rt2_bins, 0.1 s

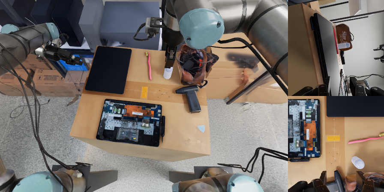R 451 -99 265, 0 0 -100, 99 -11 0, 60. L 589 342 60, -25 -96 -15, -17 -11 98, 41. Camera 73 -8 769, 41 0 -91, 1 -100 0

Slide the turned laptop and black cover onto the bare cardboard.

0 128 128 128 128 128 128 81 128 128 132 141 113 114 90
